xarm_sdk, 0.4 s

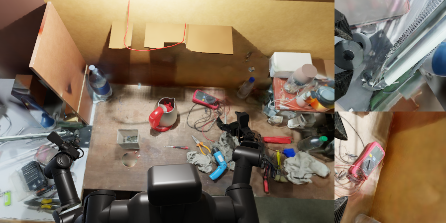R 486 -333 182, 79 22 -57, 26 -96 -1, 95. L 371 552 46, 34 31 -89, 74 -68 5, 56. Camera 39 19 1462, 34 -2 -94, -4 -100 1
right.set_servo_cartesian([486.4, -332.7, 181.6, -178.9, -55.2, 14.3])
right.set_gripper_position(850)
left.set_servo_cartesian([371.5, 552.1, 45.8, 176.8, -27.3, 48.9])
left.set_gripper_position(507)

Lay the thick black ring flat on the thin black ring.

left.set_servo_cartesian([374.6, 573.3, 38.5, 179.1, -29.1, 46.8])
left.set_gripper_position(132)
